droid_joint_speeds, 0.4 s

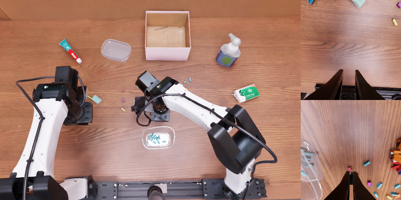R joints 42 113 79 -53 0 -44, 277 -4 56, 3 3 -100, 100 -8 3, 4. L joints 3 82 63 -72 0 0, 231 260 140, 0 -1 -100, 4 -100 1, 19. Camera 24 31 909, 34 0 -94, -2 -100 0

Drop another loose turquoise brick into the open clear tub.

[0.04, -0.06, 0.01, -0.10, 0.00, 0.20, 0.97, 0.00, 0.00, 0.00, 0.00, 0.00, 0.00, 0.79]
